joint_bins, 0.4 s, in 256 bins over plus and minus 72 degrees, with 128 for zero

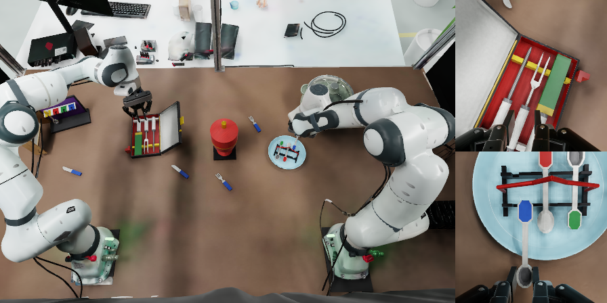R joints 12 19 3 -132 -5 152 -141, 507 -394 44, 1 -1 -100, 35 94 -1, 22. L joints 31 47 -56 -94 30 102 117, 561 380 118, -36 -4 -93, -48 87 15, 28. Camera -150 -28 1208, 44 -1 -90, -1 -100 0

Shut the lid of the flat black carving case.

123 118 133 135 147 112 130 0 119 111 129 117 122 144 71 79
